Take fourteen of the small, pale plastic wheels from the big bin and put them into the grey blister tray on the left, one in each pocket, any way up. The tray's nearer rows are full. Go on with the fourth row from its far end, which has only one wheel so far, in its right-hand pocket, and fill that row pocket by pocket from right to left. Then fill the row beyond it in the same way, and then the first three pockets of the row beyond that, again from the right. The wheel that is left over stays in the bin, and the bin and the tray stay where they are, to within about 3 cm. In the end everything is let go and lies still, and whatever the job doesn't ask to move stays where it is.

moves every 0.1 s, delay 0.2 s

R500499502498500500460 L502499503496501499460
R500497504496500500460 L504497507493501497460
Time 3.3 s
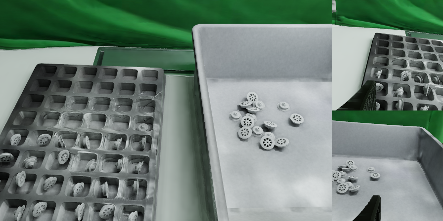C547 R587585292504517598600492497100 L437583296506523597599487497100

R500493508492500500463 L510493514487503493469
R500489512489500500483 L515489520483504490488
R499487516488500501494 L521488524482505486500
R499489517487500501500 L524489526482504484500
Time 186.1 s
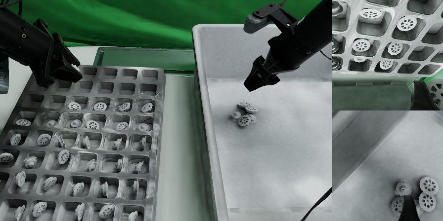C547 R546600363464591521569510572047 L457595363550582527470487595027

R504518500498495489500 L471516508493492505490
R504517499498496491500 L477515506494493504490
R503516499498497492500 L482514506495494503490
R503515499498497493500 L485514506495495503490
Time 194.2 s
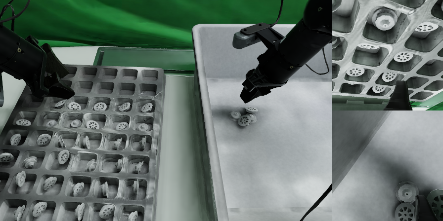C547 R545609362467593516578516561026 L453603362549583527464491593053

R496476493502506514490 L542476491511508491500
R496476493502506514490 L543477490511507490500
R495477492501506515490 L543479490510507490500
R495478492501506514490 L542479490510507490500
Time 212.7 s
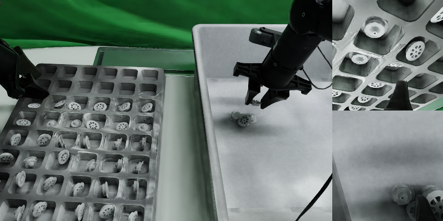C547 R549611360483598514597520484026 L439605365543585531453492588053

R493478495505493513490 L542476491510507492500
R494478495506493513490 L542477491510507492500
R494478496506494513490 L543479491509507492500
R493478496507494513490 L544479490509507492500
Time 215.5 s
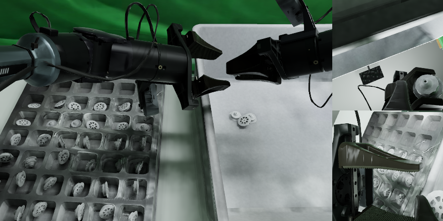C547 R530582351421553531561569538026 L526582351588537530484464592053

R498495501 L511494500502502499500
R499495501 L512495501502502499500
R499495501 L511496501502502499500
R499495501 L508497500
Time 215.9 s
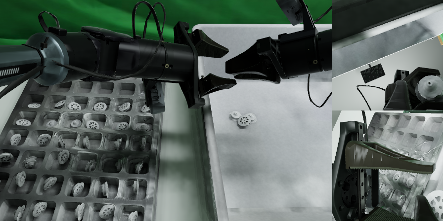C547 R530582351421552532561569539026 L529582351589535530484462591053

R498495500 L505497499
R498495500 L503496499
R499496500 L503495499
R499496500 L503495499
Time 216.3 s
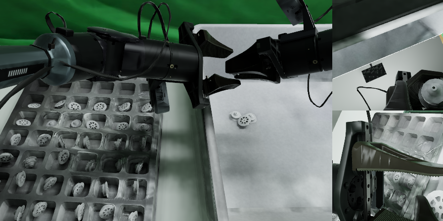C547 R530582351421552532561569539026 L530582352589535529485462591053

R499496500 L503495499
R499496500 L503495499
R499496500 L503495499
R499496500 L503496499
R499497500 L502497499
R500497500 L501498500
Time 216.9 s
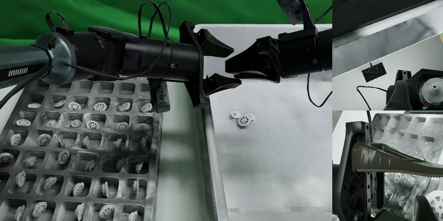C547 R530581351420552532561569539026 L530582352589535529485462591053

R500498500 L501498500
L501498500
L501498500
L501498499
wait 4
R500499499501500500508 L501500499500500500460
R500499500 L501500499500500500460
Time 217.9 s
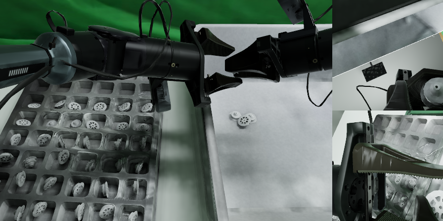C547 R530581351420551532560569540026 L531581352589535529485461591053

L500501499500500500468
L500501499500501500484
L500501499500501500484
L500501499500500500484
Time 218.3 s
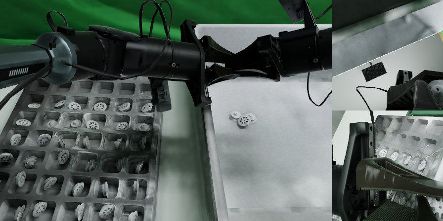C547 R530580351420551532560569540026 L531581352589534529485461591024

hold
hold
hold
L500502499
hold
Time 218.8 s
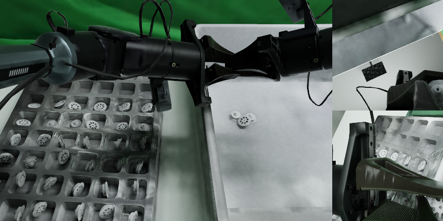C547 R530580351420551533560569541026 L531581352589534529485461591024

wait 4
R500500500499501500522 L500501499
R501500500499501500522 L499501499
R508498498501501499512 L495499498
R516497496502502498500 L491497498499499500490
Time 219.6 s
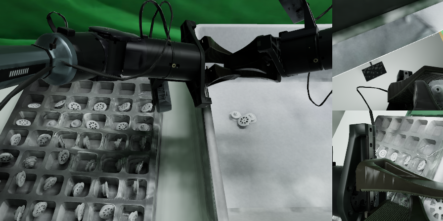C547 R530580351420551533560569540041 L531581352589534529485461591024

R520499497507497492500 L483494498499498500490
R522502500511493487500 L476489499498497500490
R520507501513489484500 L471489502497497501490
R517508502514486483500 L469491503496498502490
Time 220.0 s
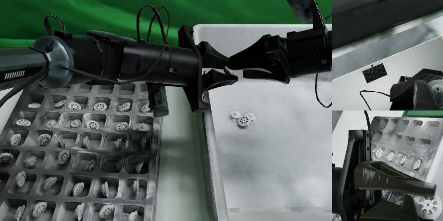C547 R533580350422552534563566541048 L529583350589536529485463592024

R514508502514484483500 L470496505495499504490
R512511502513484482500 L471499507494499505490
R511515502511483482500 L473501509494499505490
R511516502510483483500 L474500512494499505490
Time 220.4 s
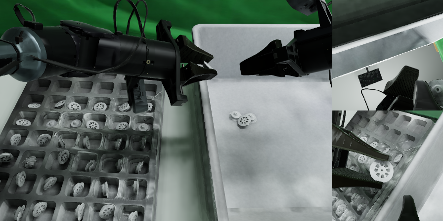C547 R538582351428560534566547558048 L520582352586540530483467593024

R509516502510482483500 L477501514494499506490
R508515502510482483500 L479505515493500506490
R508515502509482483500 L480510516493500507490
R507515502509481483500 L481512515492499508490
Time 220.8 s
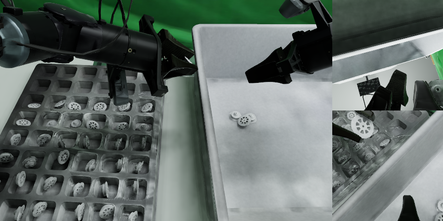C547 R541585353434569531562527573048 L512582356584547529483472595024

R506515501508481483500 L482511515493499508490
R506515501508481483500 L483511515493498509490
R507516501508481483500 L483511515494498509490
R507516502507481483500 L483512515494498509490
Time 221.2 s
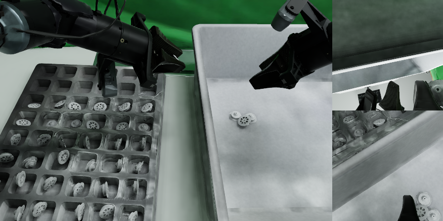C547 R543588354442577527551508586048 L507586361580555526484478596024

R507516502507480483500 L483512515494497509490
R507515502506480483500 L484512515494497509490
R507515501506480483500 L484512514494496509490
R507516501505481483500 L484513514495496509490
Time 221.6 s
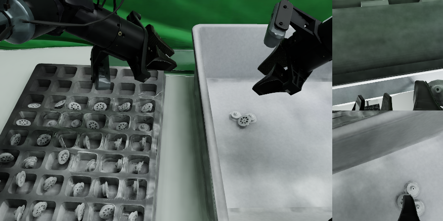C547 R545592355451583524533492594048 L504589365574563524484482597024

R506516501505480484500 L484513513495495509490
R506517502505480484500 L484513513495495510490
R507517502504480483500 L484513513495495510490
R507517502504480483500 L484514513496494510490
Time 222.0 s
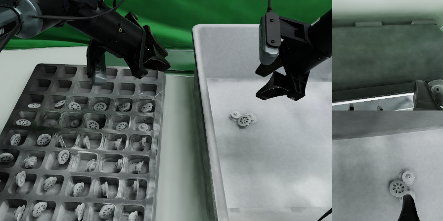C547 R546596355460589522512481598048 L501593369567571523482486597024

R507517502503480483500 L484515512496494509490
R507517502503480483500 L484516512496494509490
R506517502502480483500 L486516511496494509490
R506518502501480483500 L487517510496494509490
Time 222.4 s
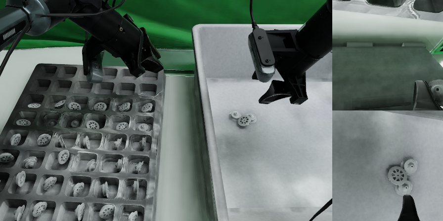C547 R547600356471594520488476596048 L497598373559578523478488597024

R506519502501480483500 L488518509495494509490
R507519502500481483500 L490518507495495509490
R506515502500486487500 L492514505497496507490
R506513501499489489500 L494512503498497505490
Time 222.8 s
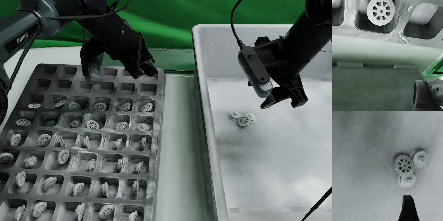C547 R548605357482597518464477590048 L494604376551583522474491596024

R505512501499490491500 L495510503498498504490
R505511501499491492500 L495509503498498503490
R504512501498494493500 L495507503499498503490
R504512501497496495500 L496505502
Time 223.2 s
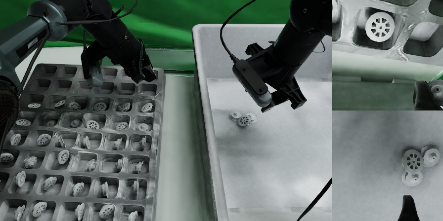C547 R548608357490598517451480585048 L493608376547586520472493596024

R504512501497498496500 L496503502
R504512500497498497500 L496503502
R504509500498499497500 L496503502
R504506500498499497500 L496503501
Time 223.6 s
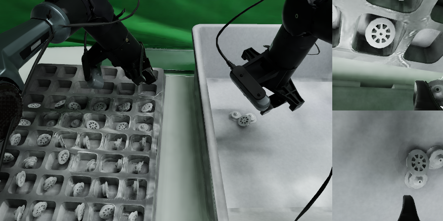C547 R548611358492599515448483584048 L493610376546587520471493596024

R503504500499499498500 L496503501
R503504500 L496502501
R504504500499499498500 L496502501
R504504500498499497500 L496502501
R504504499498499497500 L496502501
R503504499499499498500 L496502501
R504504499 L497502501
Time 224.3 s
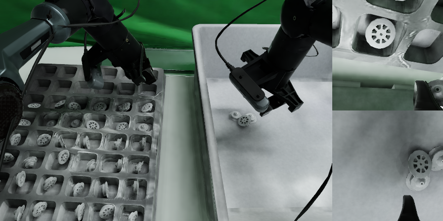C547 R548612358492599514448484584048 L493610376545587520471493596024

R504504499499499498500 L498501501
R504504498498499497500
R504504498498499497500
R504504498498499498500
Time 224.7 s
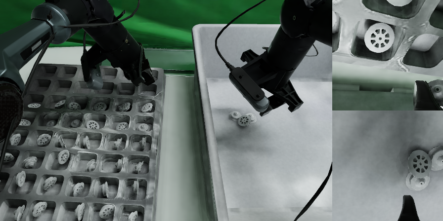C547 R548612358492599514448484584048 L492611376544588520471493595024

R504504499
R504504499
R503511499497497497485 L500504501
R502516499496495496485 L500508501
R502518498496495496492 L500511500
R502517498496495496500 L500512500
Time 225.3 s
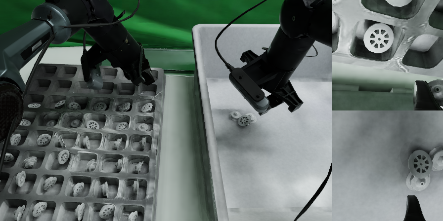C547 R548613358492599514447484583037 L492611377544588520471493595024

R502514498497496497500 L501511501
R503514499497496497500 L501509501
R503513499497496497500 L502509501
R503513500497496497500 L502509501
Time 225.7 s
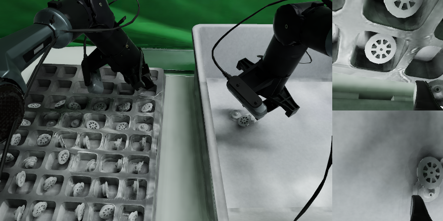C547 R548617358493599511444488582033 L492614376543588519470494595024

R502511500497496497500 L502508501
R502508500498497497500 L502505500
R503505499498498497500 L502503500
R503504498498498498500 L503501500
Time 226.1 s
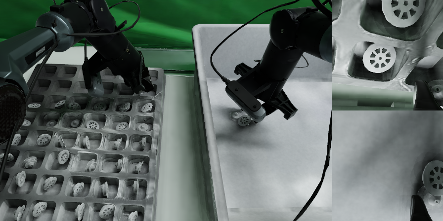C547 R548620358494599509442489580033 L491616376543588519470493595024

R504504498498498498500 L503501501
R504504498498498498500 L503501501
R504504498498499498500 L503501501
R503504498498499497500 L503500501
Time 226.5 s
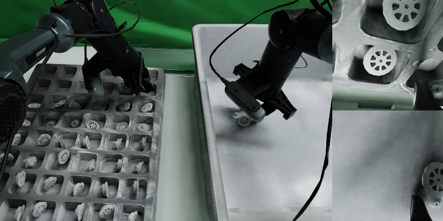C547 R548620358494599509441489580033 L491617376543588519471494595024

R503504498498499497500 L503499501
R504504499498499498500 L502500500
R504504499
R504504499
